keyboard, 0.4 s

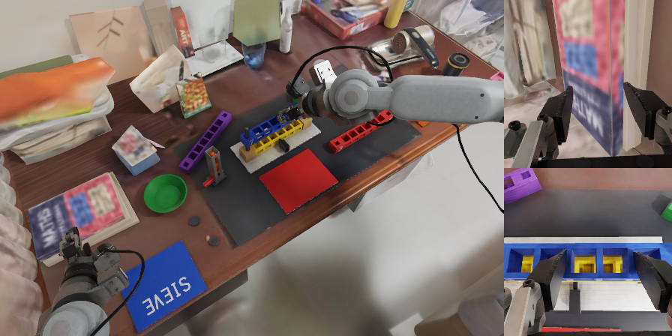R 89 710 606, -33 81 49, 83 0 56, 62. L -412 736 256, -46 54 71, 28 84 -46, 46. Camera 814, -1 86 52, 100 1 0

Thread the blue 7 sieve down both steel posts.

R> f16 x41 L> x1
